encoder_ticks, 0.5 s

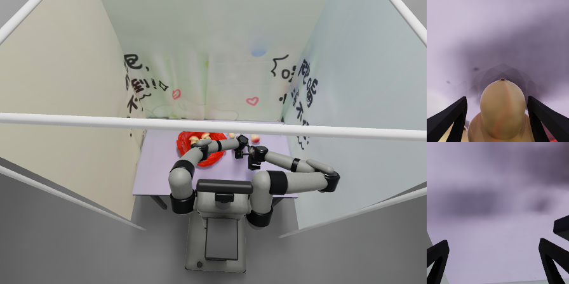R joints -55 74 -74 -142 -6 59 -58, 306 -182 151, 1 -1 -100, 100 -1 1, 89. L joints -51 -12 -81 -56 -30 38 -66, 474 -112 27, 16 12 -98, -86 50 -8, 61. Camera -198 27 1230, 50 2 -86, 5 -100 0
1426,2886,1208,428,1975,2722,1386,89,1464,1909,1130,1405,1708,2478,1298,61

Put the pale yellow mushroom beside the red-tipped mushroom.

1426,2886,1208,428,1975,2722,1386,89,1333,1979,1136,1273,1760,2432,1194,63
